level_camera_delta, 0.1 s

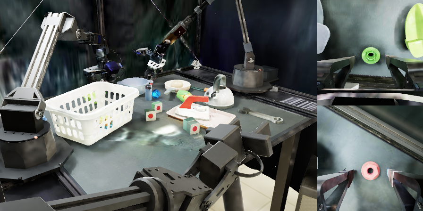R -40 434 1357, -38 91 14, 34 -1 94, 56. L -244 427 1209, 1 100 1, -72 1 -70, 55. Camera 448, 0 38 93, 100 0 0

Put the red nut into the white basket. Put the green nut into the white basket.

R497501501500501502501 L499508498499500500499
